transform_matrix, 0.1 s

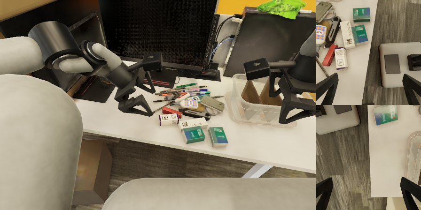R 321 -234 266, -1 -1 -100, 97 -24 -1, 89. L 376 80 228, -4 -64 -77, -100 6 0, 89. Base. Camera 61 60 538, 69 0 -72, 0 -100 0
right matrix: 0.243 0.970 -0.011 0.321 0.970 -0.243 -0.012 -0.234 -0.015 -0.008 -1.000 0.266; gripper: 0.089
left matrix: -0.044 -0.998 -0.042 0.376 -0.766 0.060 -0.640 0.080 0.641 0.004 -0.767 0.228; gripper: 0.089
base: 0.000 0.000 0.000

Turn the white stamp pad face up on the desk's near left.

right matrix: 0.244 0.970 -0.013 0.321 0.970 -0.244 -0.011 -0.234 -0.014 -0.010 -1.000 0.266
left matrix: -0.043 -0.998 -0.041 0.376 -0.765 0.059 -0.641 0.080 0.643 0.004 -0.766 0.228
base: 0.010 -0.002 0.005
